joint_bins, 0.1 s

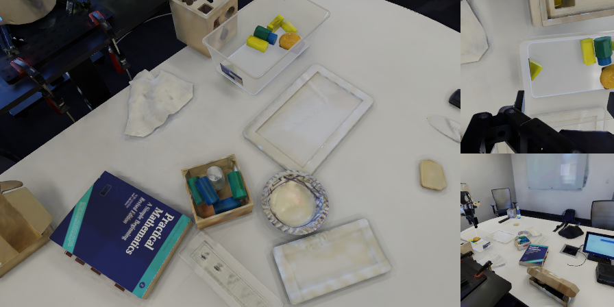R joints 13 12 23 -142 1 157 39, 394 307 257, 0 12 -99, 11 99 12, 88. Camera 825 -151 684, -30 33 -89, 74 67 0

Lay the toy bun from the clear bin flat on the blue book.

137 143 123 141 125 133 134 255
